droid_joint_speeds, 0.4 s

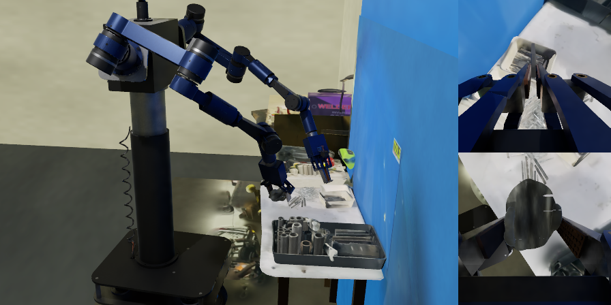R joints -26 66 -59 107 32 -35, 518 -125 86, 16 42 -89, 92 -40 -2, 66. L joints 19 101 -11 -115 31 27, 679 69 91, 38 -41 -83, -73 -68 0, 7. Torso joints 163. Base. Camera 704 -1744 851, -22 91 -34, 97 23 0

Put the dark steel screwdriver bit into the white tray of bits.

[0.16, 0.03, 0.02, -0.25, 0.21, 0.54, 0.19, -0.08, 0.02, 0.05, 0.00, 0.08, -0.03, 0.97, -0.073, 0.000, 0.000, 0.000]
